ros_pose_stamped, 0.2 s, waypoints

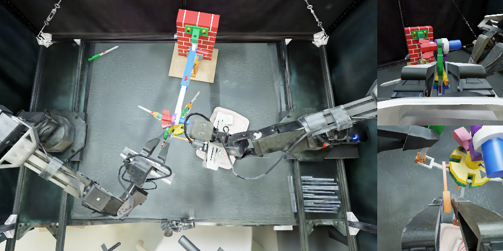R -51 -26 216, 17 70 -69, 97 -24 0, 7. L -48 47 251, 87 -49 -11, -49 -87 0, 7. Camera -165 -10 877, 23 -1 -97, -1 -100 1
right_pose: {position: {x: -0.0514, y: -0.0260, z: 0.2157}, orientation: {x: -0.724, y: -0.566, z: -0.309, w: 0.244}}
right_gripper: {position: 0.0075}
left_pose: {position: {x: -0.0478, y: 0.0469, z: 0.2513}, orientation: {x: 0.722, y: -0.188, z: 0.644, w: 0.169}}
left_gripper: {position: 0.0074}

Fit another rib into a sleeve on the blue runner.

right_pose: {position: {x: -0.0514, y: -0.0259, z: 0.2157}, orientation: {x: -0.725, y: -0.566, z: -0.309, w: 0.244}}
right_gripper: {position: 0.0000}
left_pose: {position: {x: -0.0510, y: 0.0488, z: 0.2449}, orientation: {x: 0.722, y: -0.188, z: 0.644, w: 0.168}}
left_gripper: {position: 0.0000}
